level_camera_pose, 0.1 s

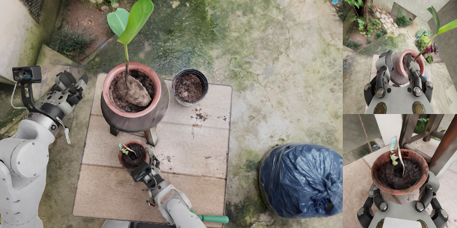R -93 1078 62, -62 24 75, 77 0 64, 104. L -216 694 245, 33 38 86, 87 -48 -12, 34. Camera 1117, 4 98 21, 100 -4 0
R477770266438524575577500564104 L446673311533538586587452488034

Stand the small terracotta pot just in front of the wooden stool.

R477770266438524575577500564068 L446673311533538586587452488035
